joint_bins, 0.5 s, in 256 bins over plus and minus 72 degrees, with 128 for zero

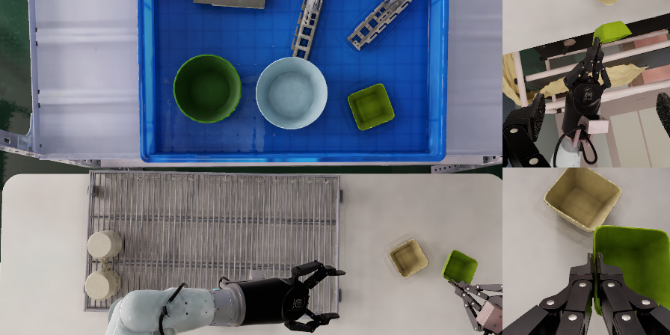R joints 38 -42 -32 53 -61 -51 -24, 383 -236 84, 42 56 -71, 88 -45 17, 2. L joints -77 51 71 -45 47 72 -150, 370 28 215, 2 -83 -55, 98 -10 19, 84. Camera 542 163 1366, 6 4 -100, 3 -100 -4

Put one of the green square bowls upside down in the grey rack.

107 115 141 125 168 113 161 0 128 128 128 128 128 128 128 217
